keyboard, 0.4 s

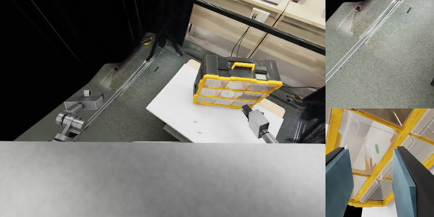R 464 708 329, -18 29 94, 44 88 -19, 27. L -392 711 410, 1 67 74, 100 -2 2, 82. Base. Camera 890, 0 91 42, 100 0 0

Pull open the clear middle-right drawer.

R> d31 r11 s2 i13 e17 j20
